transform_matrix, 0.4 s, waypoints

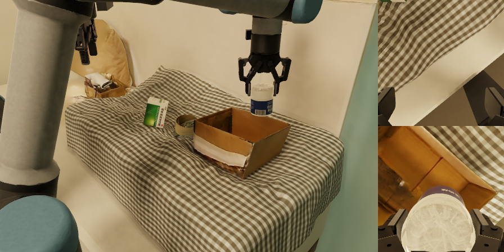R 639 -161 379, -4 -8 -100, 68 -74 3, 60. L 332 222 453, 1 -2 -100, -65 -76 1, 85. Camera -44 -591 699, 60 64 -48, 73 -69 0
right matrix: 0.736 0.675 -0.037 0.639 0.672 -0.737 -0.075 -0.161 -0.078 0.030 -0.996 0.379; gripper: 0.060
left matrix: 0.757 -0.653 0.011 0.332 -0.653 -0.758 -0.016 0.222 0.019 0.005 -1.000 0.453; gripper: 0.085

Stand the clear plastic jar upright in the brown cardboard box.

right matrix: 0.736 0.675 -0.037 0.641 0.672 -0.737 -0.075 -0.168 -0.078 0.030 -0.996 0.304; gripper: 0.020
